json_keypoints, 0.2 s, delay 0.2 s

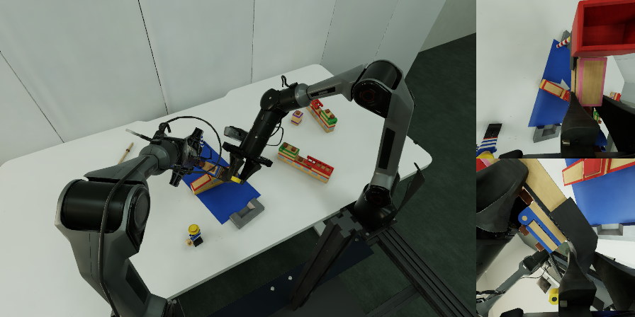R 226 -9 157, -28 67 -69, -24 -74 -62, 33. L 344 74 158, 47 -31 -83, 45 -72 53, 31. Camera -179 207 804, 55 -30 -78, -48 -88 0
{"right": {"points": [259.7, -89.7, 240.0, 232.9, 10.4, 173.8, 219.9, -29.2, 140.7]}, "left": {"points": [288.3, 111.7, 257.4, 355.7, 55.5, 171.6, 332.7, 92.5, 144.7]}}

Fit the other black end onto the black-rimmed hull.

{"right": {"points": [279.6, -87.2, 252.8, 263.8, 5.4, 177.5, 258.1, -8.5, 164.2]}, "left": {"points": [264.8, 95.1, 247.5, 315.4, 48.7, 148.6, 306.6, 63.9, 138.9]}}
